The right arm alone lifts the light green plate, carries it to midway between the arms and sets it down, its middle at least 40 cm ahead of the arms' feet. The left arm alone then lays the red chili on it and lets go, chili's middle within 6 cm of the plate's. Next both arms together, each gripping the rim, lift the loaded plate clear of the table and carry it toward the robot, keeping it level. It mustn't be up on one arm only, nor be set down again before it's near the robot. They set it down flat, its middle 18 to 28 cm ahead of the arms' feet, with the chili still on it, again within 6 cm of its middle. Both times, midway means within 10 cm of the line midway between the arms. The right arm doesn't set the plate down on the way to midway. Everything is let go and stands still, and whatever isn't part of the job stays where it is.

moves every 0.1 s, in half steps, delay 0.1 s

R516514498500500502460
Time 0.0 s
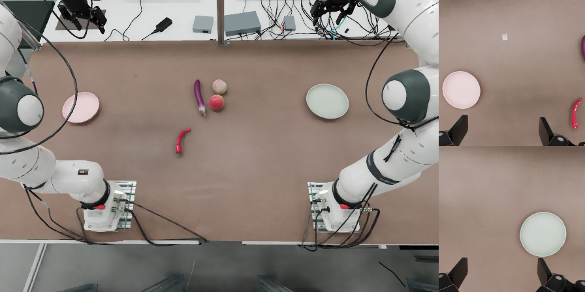C566 R602674453498600501600502507089e623619337 L378669446495600502598505482089e369616328

R532528494500500506460
R562556490500500510460
R584576483500498516461
R602592473500498522477
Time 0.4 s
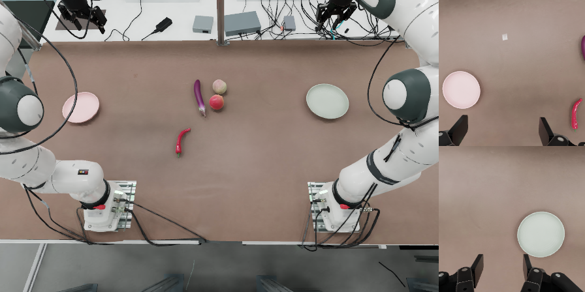C566 R609681454497600500600503506047e625619336 L378669446495600502598505482089e369616328

R608598465500500526485
R610598461502500526500
R604596461502500526500
R600596463502498526500
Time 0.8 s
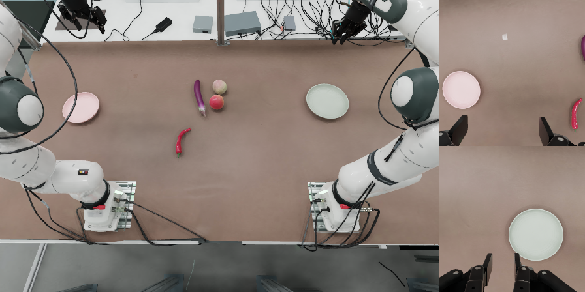C566 R627697451487599498599513506032e629618334 L378669446495600502598505482089e369616328

R598594467502498526500
R598594471504500526500
R600596477504500524500
R602602483504500524500
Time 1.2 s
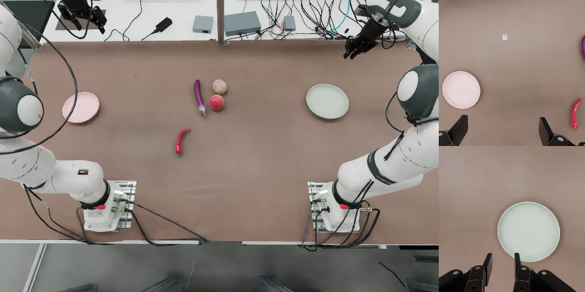C566 R644712445476597497597524506032e633618335 L378669446495600502598505482089e369616328

R604604487502500524500
R604606491502500524500
R606608495502500522500
R602612499502500522500
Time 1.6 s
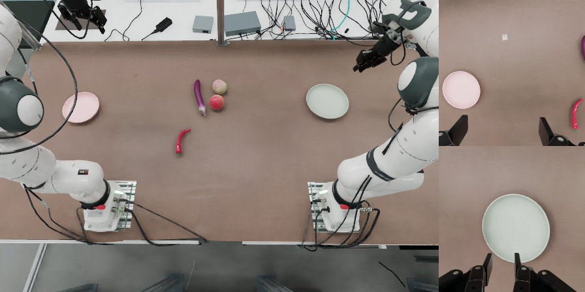C566 R661728440465594496594535505032e637622342 L378669446495600502598505482089e369616328

R598614501502500522500
R584622507502500520500
R572632509502498516500
R544632512504498512500
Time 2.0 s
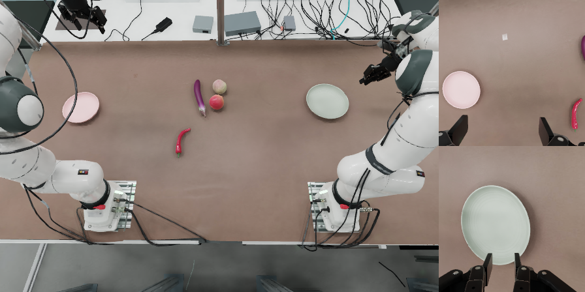C566 R674747437457590495590544504032e643629353 L378669446495600502598505482089e369616328

R520630516504498508500
R498600520504500504500
R486572522506500504500
R488534524506500502500
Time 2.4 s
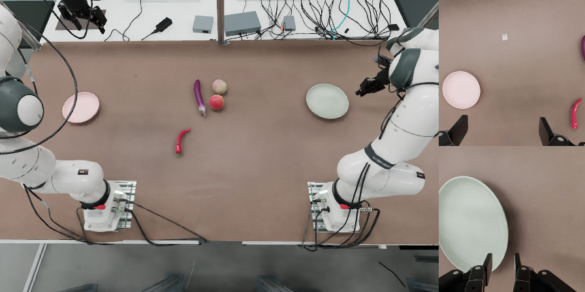C566 R676766436455589494589545504032e647636361 L378669446495600502598505482089e369616328

R494508522508500502500
R500492520508500502500
R502490518508500504500
R500490516508500504500
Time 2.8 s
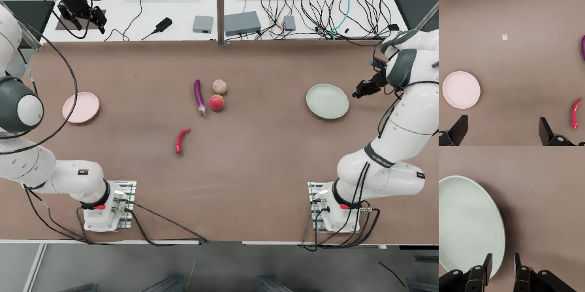C566 R676768437455589494589545505032e647638363 L378669446495600502598505482089e369616328

R500490514508500504500
R500492512506502504500
R502494508
R500496504
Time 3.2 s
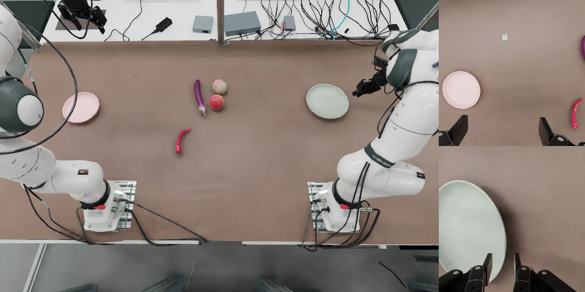C566 R676767438454589497589546505032e647638363 L378669446495600502598505482089e369616328

hold
R496500500
R496500498
R496500498
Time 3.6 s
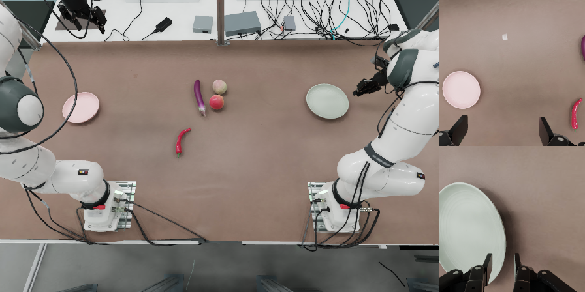C566 R676767439454589497588546506032e647638363 L378669446495600502598505482089e369616328

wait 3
R492512498
R486526500
R478540500
R478550498
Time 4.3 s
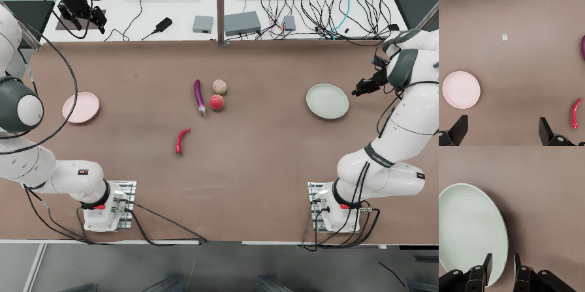C566 R674768439453588498588547506032e647638363 L378669446495600502598505482089e369616328

R482554498
R486550496
R492540498
R494532498
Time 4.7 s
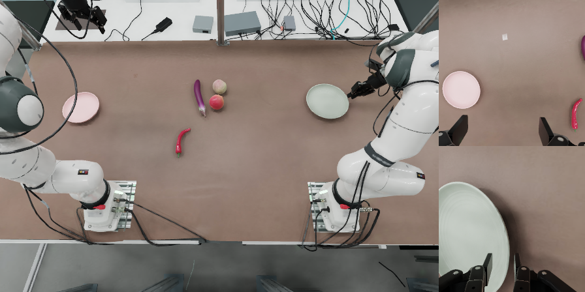C566 R671774439452588497588548505032e647640365 L378669446495600502598505482089e369616328

R494528498
R494528498
R492530498
R492530498
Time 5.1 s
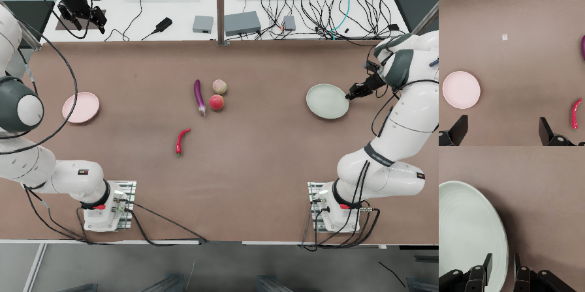C566 R670776439452588497588548505032e647641366 L378669446495600502598505482089e369616328

R496526498
R498522498
R500518498
R502514498
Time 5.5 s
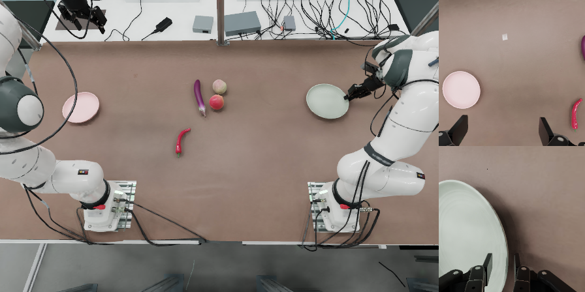C566 R669777439452588497588548505032e647641366 L378669446495600502598505482089e369616328

R502514498
R500512498
R498510498
R498506498
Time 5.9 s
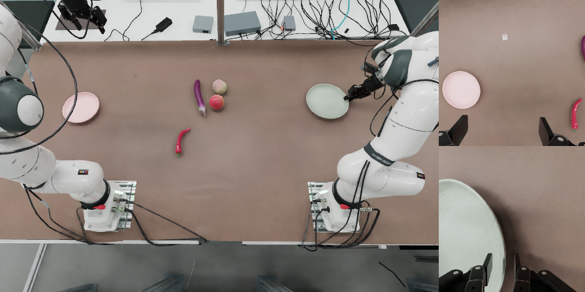C566 R670779439453588497588547505032e647641367 L378669446495600502598505482089e369616328

hold
hold
R504498500
R504498498
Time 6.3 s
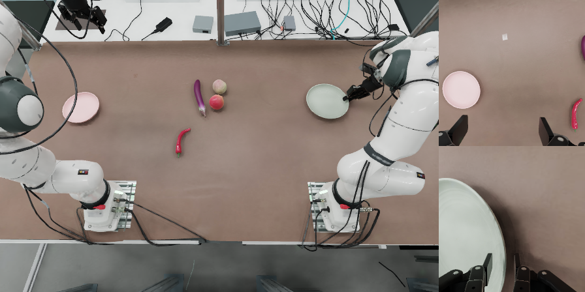C566 R669780439453588497588547506032e647642367 L378669446495600502598505482089e369616328

hold
hold
hold
hold
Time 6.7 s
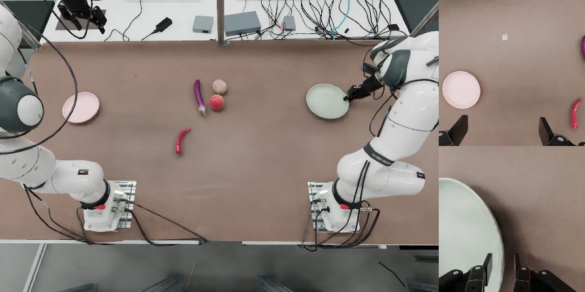C566 R669779439454589497588546505032e647642367 L378669446495600502598505482089e369616328

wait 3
R500498500500500500468
R500498500500500500468
R500498500500500500470
R498498500500500500486
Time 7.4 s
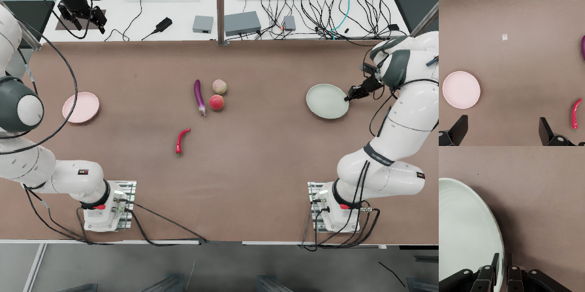C566 R670779439454589497588546505005e646642367 L378669446495600502598505482089e369616328

hold
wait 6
R498484500
R500470500
R500440498
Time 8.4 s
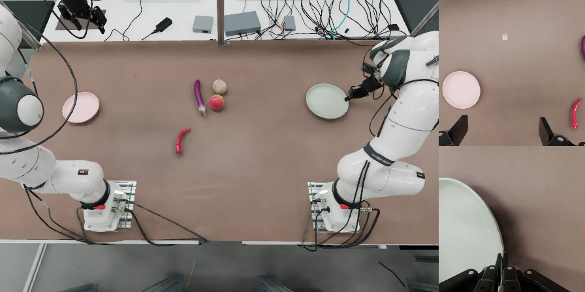C566 R669779439454589497588546506005e646641366 L378669446495600502598505482089e369616328

R502414496
R500408492
R502414488
R502442482494500498496
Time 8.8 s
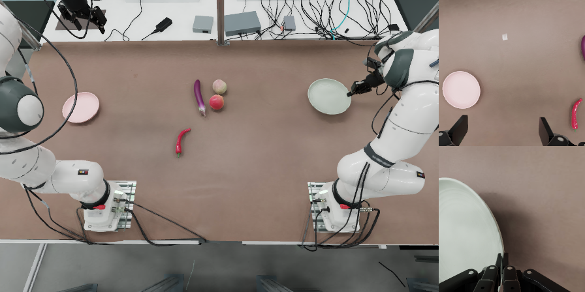C566 R669768441453588500588547508005e645637363 L378669446495600502598505482089e369616328

R502468480492500496496
R504490480490500496496
R504498482490500496496
R506500484490500496496
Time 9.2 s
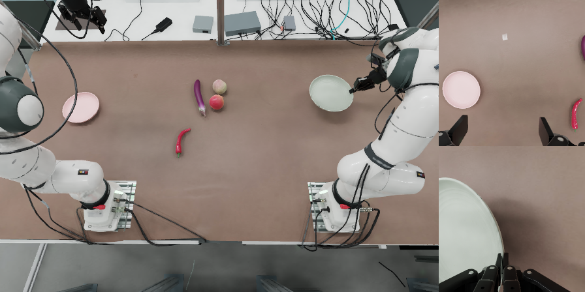C566 R668764440452588500588547508005e645635361 L378669446495600502598505482089e369616328

R508498486490502496496
R506496490492502498496
R504496496
R504494500
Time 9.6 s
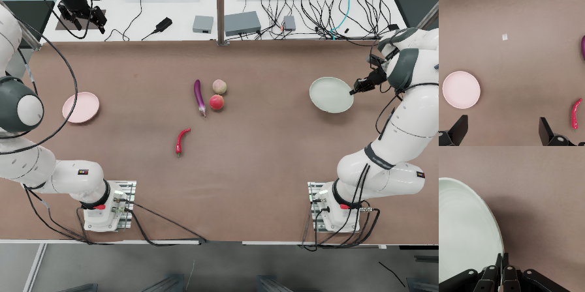C566 R669765438454589497588546505005e644635361 L378669446495600502598505482089e369616328

R504494502
R504494504
R502496504
R502498504
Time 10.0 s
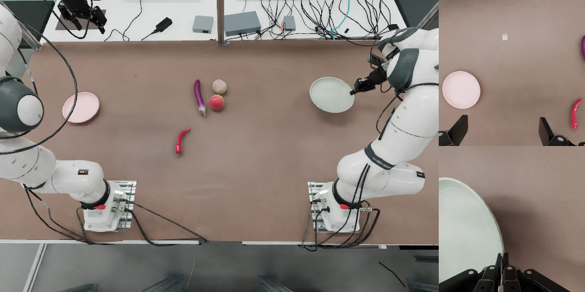C566 R669764438454589497588546505005e645634360 L378669446495600502598505482089e369616328

hold
hold
hold
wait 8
R478504496 L510514490500500500463
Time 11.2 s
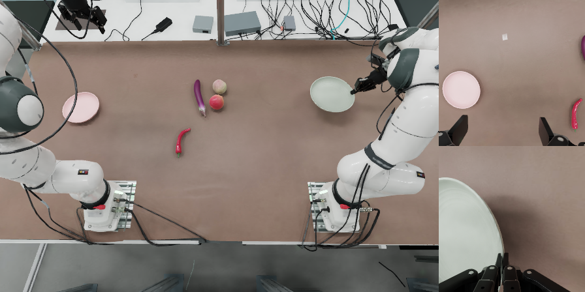C566 R670764439454589497588546505005e645634360 L378669446495600502598505482089e369616328

R458504492 L522526480500500500463
R432504485 L538544464500498500464
R410502477 L550556452502498498481
R404498473 L554554444
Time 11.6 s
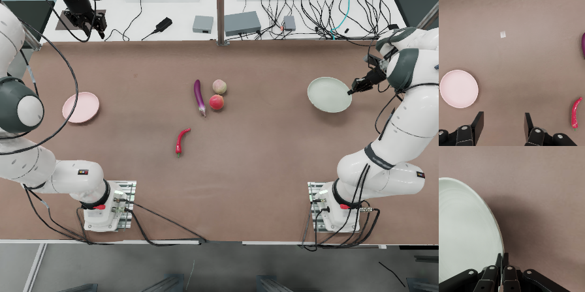C566 R663765438452588495588548506005e643634360 L381675444495600500598505481052e369615327

R398494469504500496496 L554554436
R396490467506502496496 L555552430504496498500
R394490467506502498496 L555554428504496496500
R418490471506504498496 L542540442504496496500
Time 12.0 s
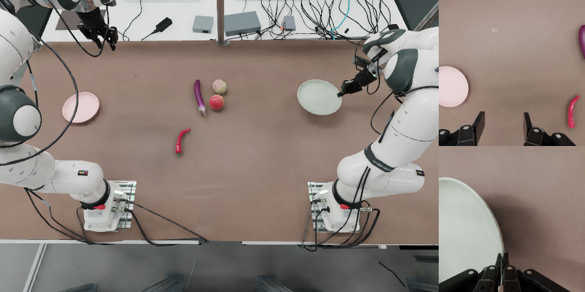C566 R649765435454588493588547507005e639630357 L389684437495600499598505481052e370615322

R418492471506506498496 L542542444504496496500
R416492473506506500496 L542544444506496496500
R404494471506506500496 L550552440506494496500
R420494477506506500496 L542540448504496496500
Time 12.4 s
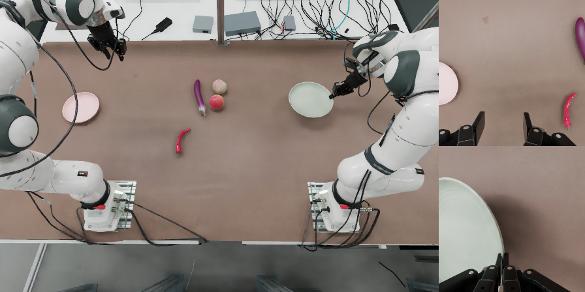C566 R638765432454589492588546508005e635627353 L395692431496600499598504482052e371614316

R416494475506506500496 L542542446504496496500
R412494475506508500496 L544542446504496496500
R404494473506508500496 L550550442506494496500
R422494475506506500496 L542538450506496496500
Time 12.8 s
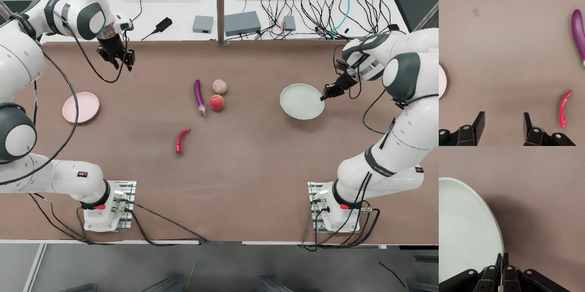C566 R626765430454589492588546508005e632625350 L402700425496600499598504482052e371614313

R420492473506506500496 L542540446504496498500
R416492473506506500496 L542540444504496496500
R408492471506508500496 L548548440504496496500
R424494473506506500496 L540536450506496496500
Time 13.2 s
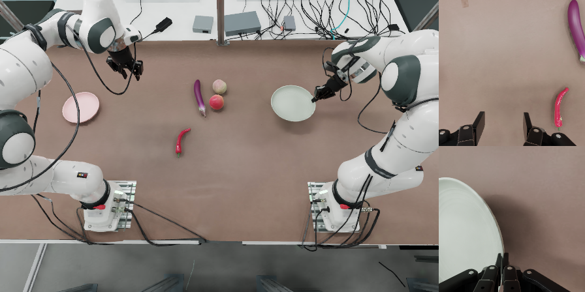C566 R614765427454589492588546509005e629624347 L408708419496600499598503483052e372614310

R422494471506506500496 L540538450506496496500
R420494471506506500496 L542540448506494496500
R410494469506508502496 L548548442504494496500
R428494473506508500496 L538536450504496496500
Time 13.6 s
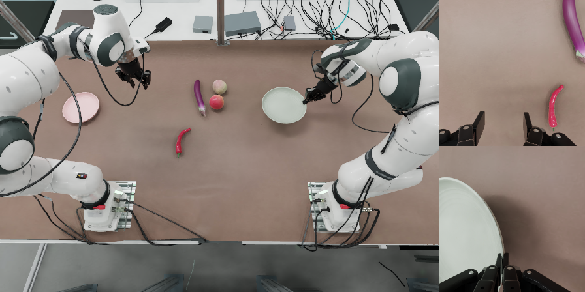C566 R603765425454589492588546509005e626623345 L415716413497600499599503483052e372614308

R426494471506506500496 L540538450504496496500
R422492471506506500496 L540540450504496496500
R412492469506506500496 L546546444506494496500
R430494473506506500496 L538536454506496498500
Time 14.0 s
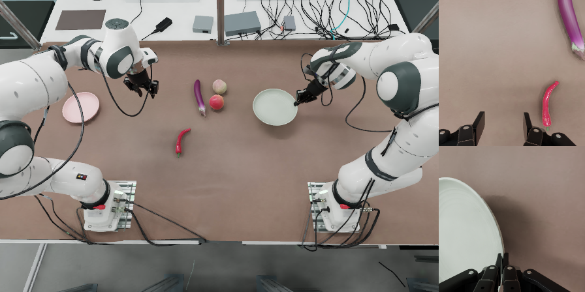C566 R591765422454588492588547509005e623622344 L421723407498600498599502484052e373614307

R428494471506506500496 L540538452504496498500
R426494471504508500496 L542540450504496496500
R418494469504508500496 L548548448504494496500
R434494473504506500496 L538540456504494496500
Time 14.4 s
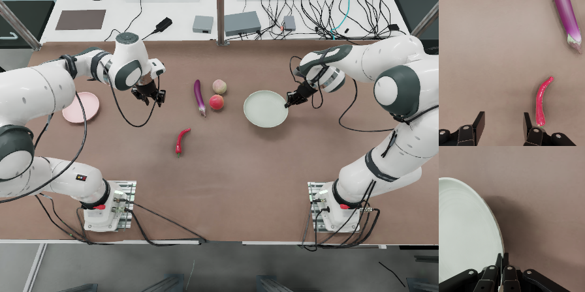C566 R579765419454588492588547510005e621622343 L427730400498600499599502484052e374614307

R432496471506506498496 L540544456502496496500
R428498471506506498496 L544550458502496496500
R420498469506506500496 L550560454502496496500
R436500474504506500496 L544552462500496496500
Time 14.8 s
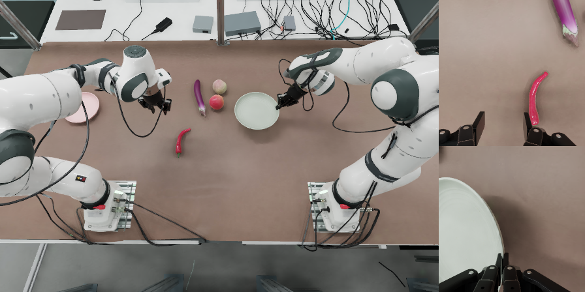C566 R567764417454588493588547510005e618622342 L432737394498600501599502485052e375614307

R436508476504506500496 L546558462498496496500
R434518479504508498496 L546564462498494496500
R424526479504508498496 L550572460498494496500
R440526484504508498496 L540560466500496496500
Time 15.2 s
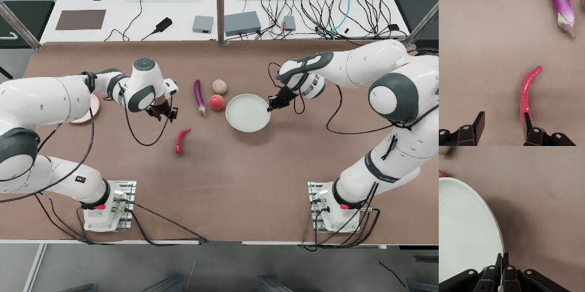C566 R556764413454588493588547511005e615622342 L438745389498600500599502486052e377614310

R456542494502506500496 L534560472
R474550506502506500496 L528556478
R484554514502506500496 L524554482
R488554516504506500496 L520550486
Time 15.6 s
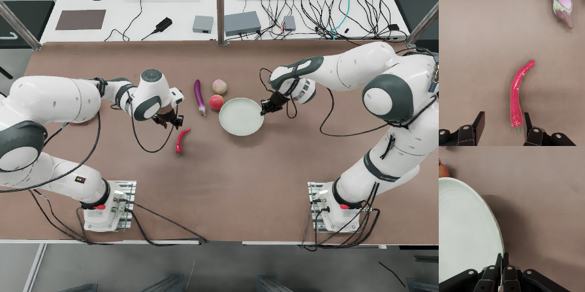C566 R550769411454589492588546509005e612624344 L442754384500600500599500487052e379615316

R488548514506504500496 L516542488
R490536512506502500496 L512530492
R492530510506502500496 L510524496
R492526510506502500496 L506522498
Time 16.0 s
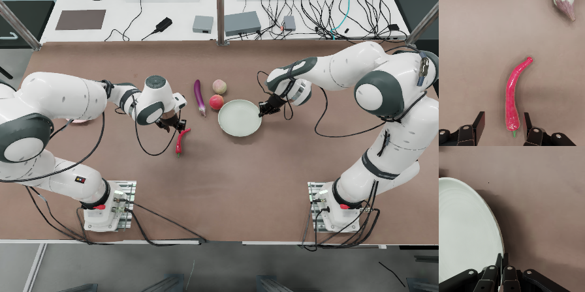C566 R549774412454589492588546508005e610627349 L444759383500600499599500487052e381616321

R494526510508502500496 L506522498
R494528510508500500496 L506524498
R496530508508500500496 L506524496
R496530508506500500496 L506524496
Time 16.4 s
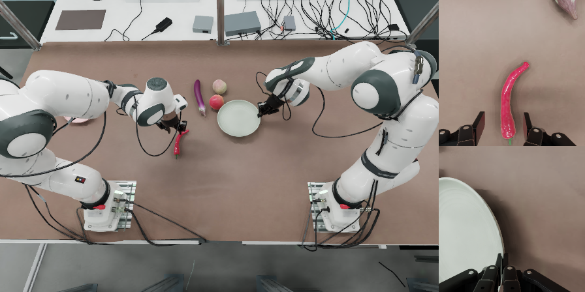C566 R548776413454588493588547508005e609628351 L444761383500600499599500487052e381616323

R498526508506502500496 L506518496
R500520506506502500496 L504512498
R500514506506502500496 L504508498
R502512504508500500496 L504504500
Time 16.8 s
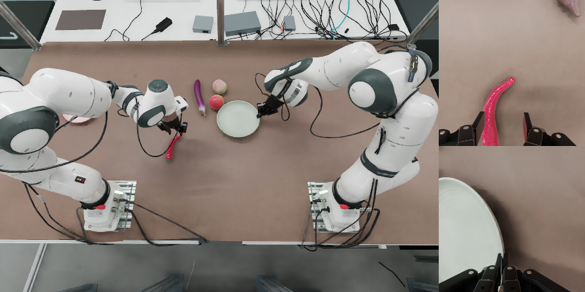C566 R547778413454588492588547508005e608630352 L444763383500600499599500487052e382617325

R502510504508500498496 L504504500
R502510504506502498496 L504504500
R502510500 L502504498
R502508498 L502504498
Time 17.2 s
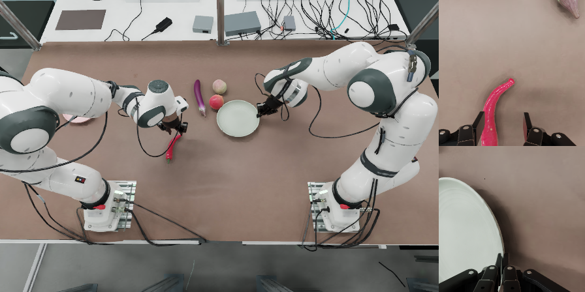C566 R547779414454588495588547508005e608630353 L445763383500600500599500487052e382617326

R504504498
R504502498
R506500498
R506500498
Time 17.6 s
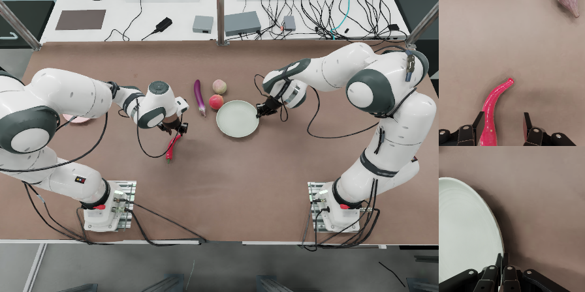C566 R547779414454589495588546508005e607630353 L445764383500600500599500487052e382617326

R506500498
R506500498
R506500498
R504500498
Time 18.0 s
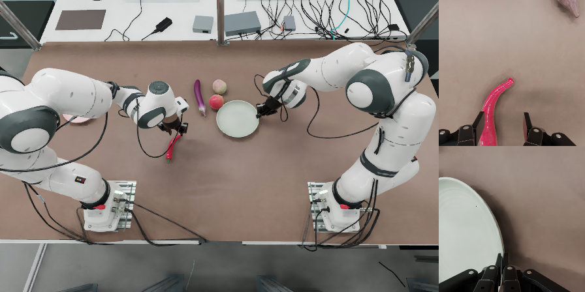C566 R547779414454589495588546508005e607630353 L445764383500600500599500487053e382617326

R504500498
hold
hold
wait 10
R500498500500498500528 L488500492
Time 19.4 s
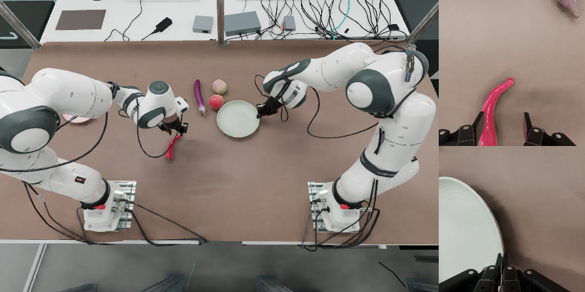C566 R548780414454589495588546508005e607630353 L445764383500600500599500487053e382617326

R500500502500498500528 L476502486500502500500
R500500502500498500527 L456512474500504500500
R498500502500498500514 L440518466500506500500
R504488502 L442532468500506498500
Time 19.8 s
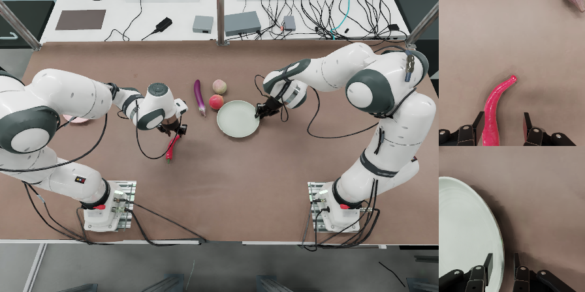C566 R548780414454589495589546508032e607630352 L442767380499600499599501486053e382617326

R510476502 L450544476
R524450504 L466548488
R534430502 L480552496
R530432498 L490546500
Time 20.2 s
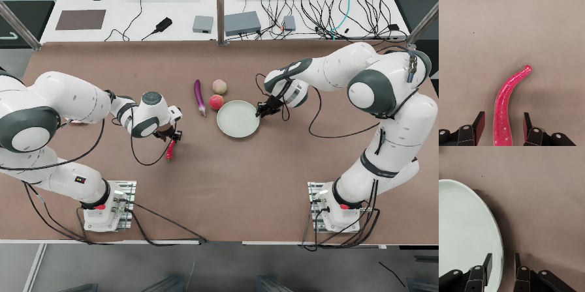C566 R550776415455589496588546510032e608628350 L436773377499600501599501484053e382617328

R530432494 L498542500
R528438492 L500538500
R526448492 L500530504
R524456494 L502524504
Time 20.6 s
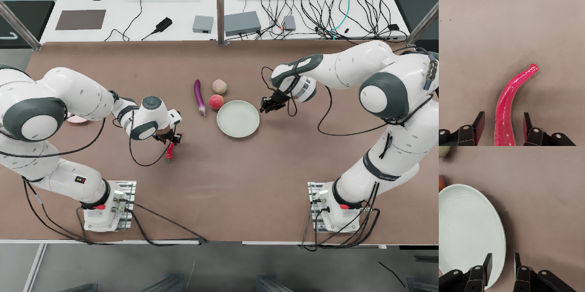C566 R554767416454589496588546510032e612624344 L435778376500600501599500484053e383619334

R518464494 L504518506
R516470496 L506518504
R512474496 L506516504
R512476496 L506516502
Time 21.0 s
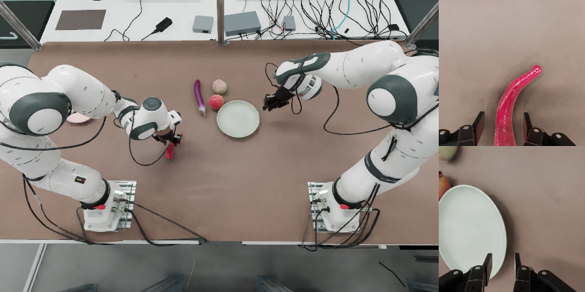C566 R556763415454589496588546510032e614622340 L435781377500600500599500484053e384620337

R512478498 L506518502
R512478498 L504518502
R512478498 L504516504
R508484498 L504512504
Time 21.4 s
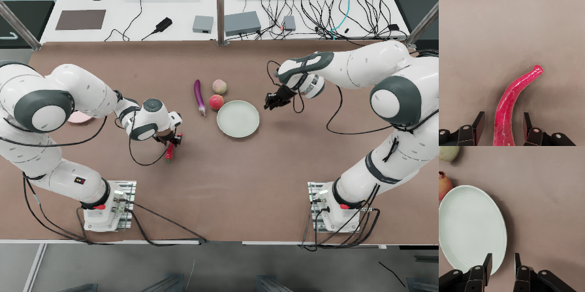C566 R558760415454589496588546510032e615621338 L435783376500600500599500484053e385621339

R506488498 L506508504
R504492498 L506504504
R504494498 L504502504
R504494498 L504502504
